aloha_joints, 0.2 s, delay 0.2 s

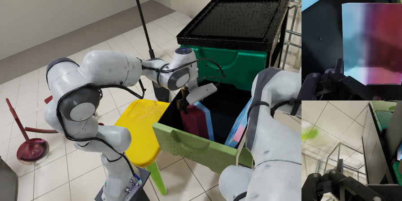R joints -4 -62 -8 -161 -2 126 -9, 345 -361 862, 45 1 -89, 1 100 1, 88. L joints 17 -19 -50 -143 -16 131 -78, 375 62 691, 4 1 -100, -82 57 -3, 88. Camera -303 -283 1457, 57 50 -65, 47 -85 -24
[0.292, -0.332, -0.874, -2.503, -0.284, 2.286, -1.353, 1.00, -0.066, -1.091, -0.136, -2.816, -0.041, 2.192, -0.148, 1.00]

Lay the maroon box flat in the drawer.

[0.307, -0.319, -0.888, -2.490, -0.242, 2.268, -1.365, 1.00, -0.066, -1.091, -0.136, -2.816, -0.041, 2.192, -0.148, 1.00]
